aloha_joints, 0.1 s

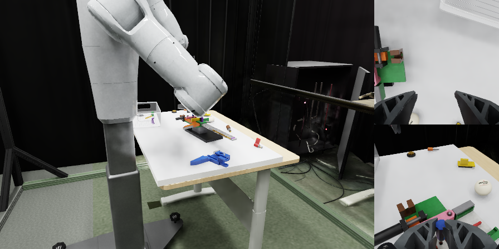R joints -49 -62 7 -99 45 18 -2, 350 168 105, 29 82 -50, 94 -33 0, 10. L joints -57 -60 98 -116 19 -25 -12, 332 318 173, 5 1 -100, -14 99 0, 40. Camera -75 -883 422, 33 89 -32, 94 -35 0
[-0.993, -1.047, 1.715, -2.030, 0.331, -0.433, -0.208, 0.51, -0.853, -1.075, 0.125, -1.730, 0.790, 0.321, -0.031, 0.13]

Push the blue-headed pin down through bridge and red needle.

[-0.993, -1.047, 1.715, -2.030, 0.331, -0.433, -0.208, 0.51, -0.856, -1.078, 0.119, -1.717, 0.784, 0.311, -0.026, 0.00]
